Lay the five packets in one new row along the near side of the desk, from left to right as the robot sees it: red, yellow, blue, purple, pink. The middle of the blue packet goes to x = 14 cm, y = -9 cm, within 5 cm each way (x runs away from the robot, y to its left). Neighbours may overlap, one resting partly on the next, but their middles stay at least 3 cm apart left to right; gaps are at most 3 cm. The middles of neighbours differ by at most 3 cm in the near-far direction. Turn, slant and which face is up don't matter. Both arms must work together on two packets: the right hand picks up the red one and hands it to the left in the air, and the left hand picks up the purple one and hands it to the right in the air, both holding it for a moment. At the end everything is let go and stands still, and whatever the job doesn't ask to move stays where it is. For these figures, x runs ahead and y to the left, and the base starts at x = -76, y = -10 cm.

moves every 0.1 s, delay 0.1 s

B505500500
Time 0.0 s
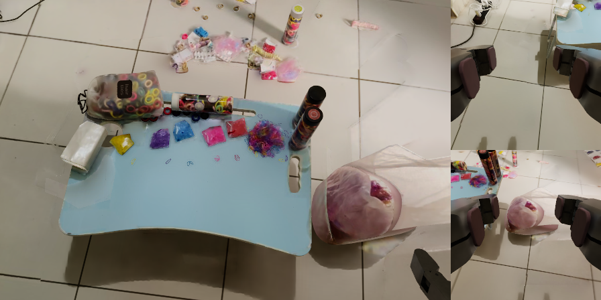C568 R603660265500567574600499500101e615604103 L384683241495569572600504504102e387607078 E500548

R498497503 L497503498 B510501500
R498496503 L497502498 B515501500
R499498502 L498501498 B518501500
R499498502 L498502498 B519501500
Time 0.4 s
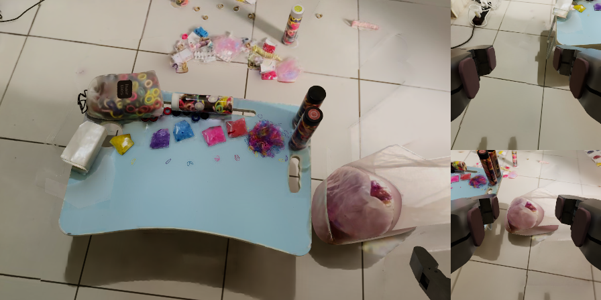C568 R603660267500567574600499500101e615604106 L385683243495569572600504504102e387607081 E500548

R499498502 L498502498 B520501500
B520502500
B520502500
B520502500
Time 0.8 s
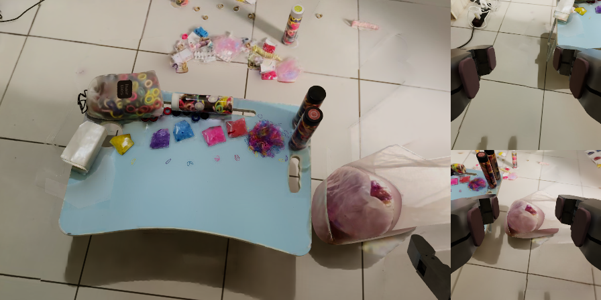C568 R603660272500567574600499500101e615604111 L384683248495569572600504504102e387607086 E500548

B520502500
B520502500
B520502500
B520502500
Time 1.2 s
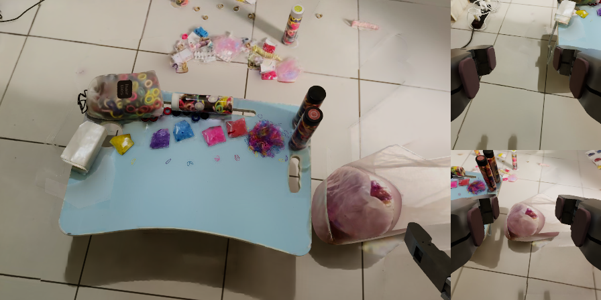C568 R602660277500567574600499500101e614604115 L384683253495569572600504504102e386607090 E500548

B520502500
B520502500
B520502500
B520502500
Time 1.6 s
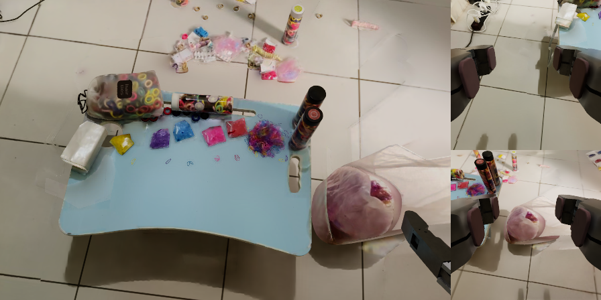C568 R602660282500567574600499500101e614604120 L383683258495569572600504504102e386607095 E500548

B520502500
B520502500
B520502500
B520502500
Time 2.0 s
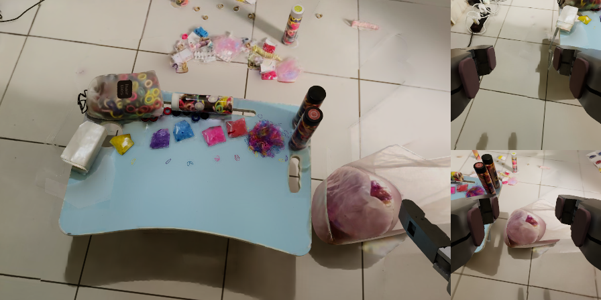C568 R602660287500567574600499500101e613604125 L383683263495569572600504504102e386607100 E500548

B520502500
B520502500
B520502500
B520502500
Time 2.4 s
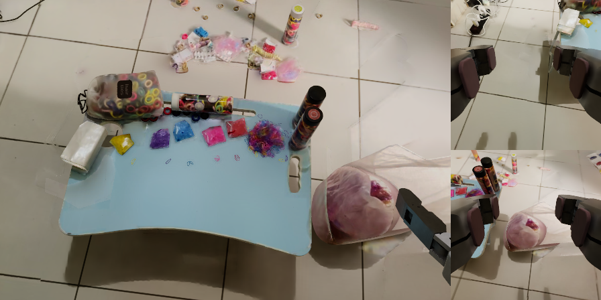C568 R601660292500567574600499500101e613604130 L382683268495569572600504504102e385607105 E500548

B520502500
B520502500
B520502500
B520502500
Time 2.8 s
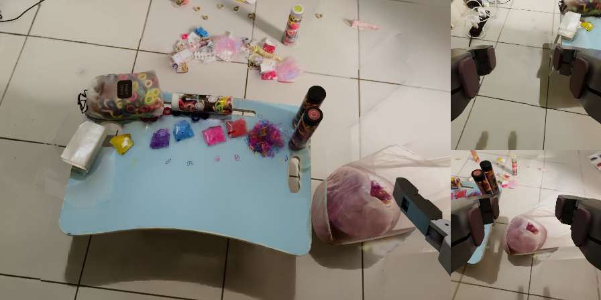C568 R601660297500567574600499500101e613604136 L382683273495569572600504504102e385607110 E500548

B520502500
B520502500
B520502500
B520502500
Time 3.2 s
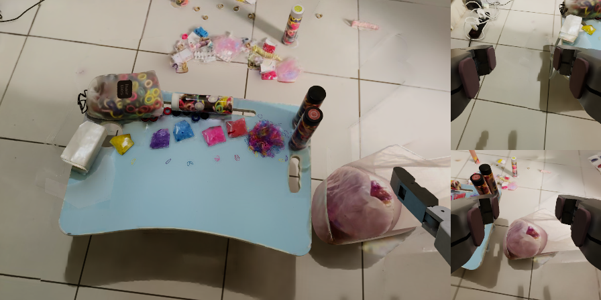C568 R600660302500567574600499500101e612604141 L382683278495569572600504504102e384607116 E500548

B520502500
B520502500
B520502500
B520502500
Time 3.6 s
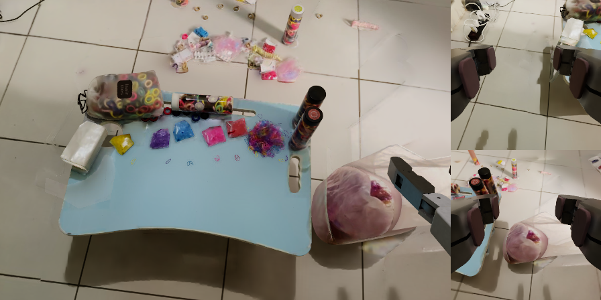C568 R600660307500567574600499500101e612604146 L381683283495569572600504504102e384607121 E500548

B520502500
B520502500
B520502500
B520502500
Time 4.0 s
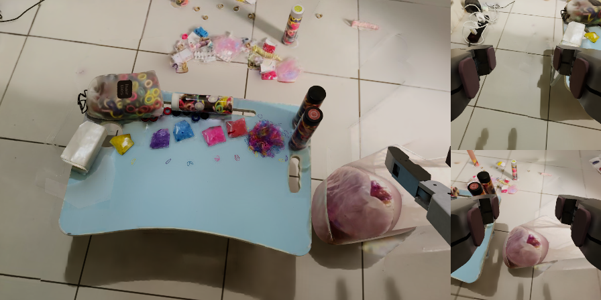C568 R599660313500567574600499500101e611604151 L381683289495569572600504504102e383607126 E500548

B520502500
B520502500
B520502500
B520502500
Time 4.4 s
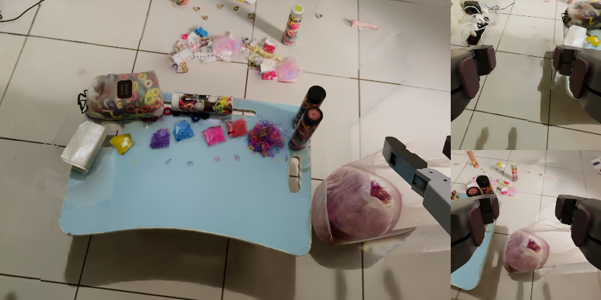C568 R599660318500567574600499500101e611604156 L380683294495569572600504504102e383607131 E500548

B520502500
B520502500
B520502500
B520502500
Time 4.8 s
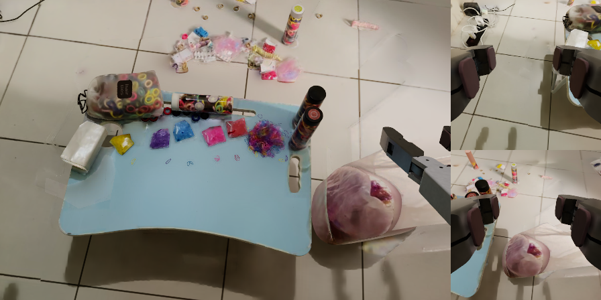C568 R599660323500567574600499500101e610604162 L380683299495569572600504504102e383607136 E500548

B520502500
B520502500
B520502500
B520502500
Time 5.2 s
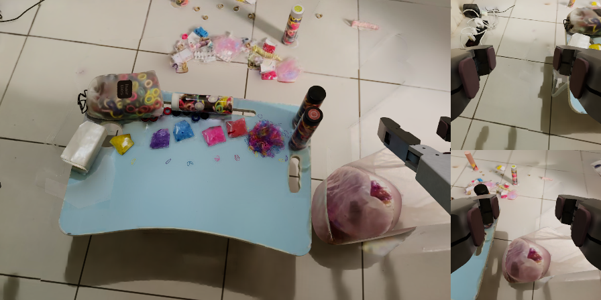C568 R598660328500567574600499500101e610604167 L379683304495569572600504504102e382607142 E500548

B520502500
B520502500
B520502500
B520502500
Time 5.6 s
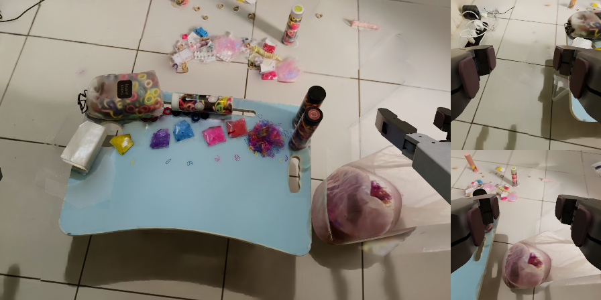C568 R598660333500567574600499500101e610604172 L379683309495569572600504504102e382607147 E500548

B520502500
B520502500
B520502500
B520502500
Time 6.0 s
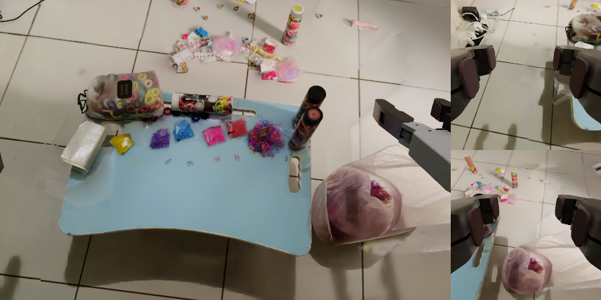C568 R597660338500567574600499500101e609604176 L379683314495569572600504504102e381607151 E500548

B520502500
B520502500
B520502500
B520502500
